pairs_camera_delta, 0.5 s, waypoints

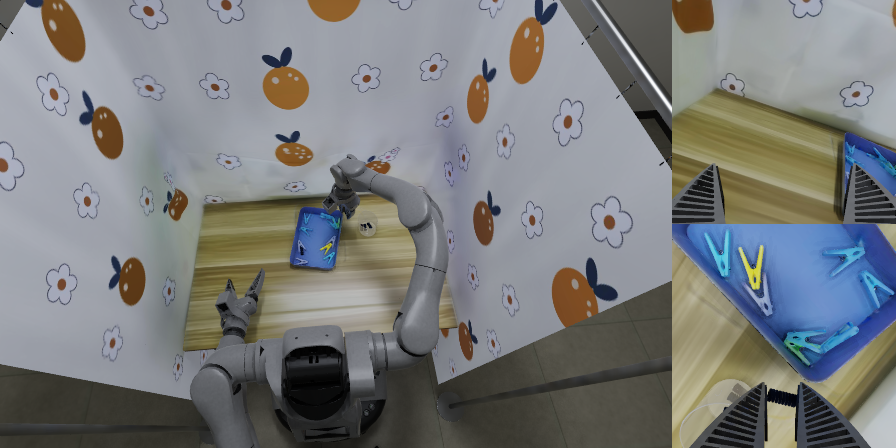R 40 -42 1486, 4 39 92, -64 -70 32, 28. L -318 187 1308, -4 -61 79, 93 -31 -19, 119. Camera 1385, -1 -48 -88

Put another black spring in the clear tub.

R: position x=+70 y=+4 z=-10 rotation rx=-3.8 ry=+4.9 rz=+12.9 grip=-5
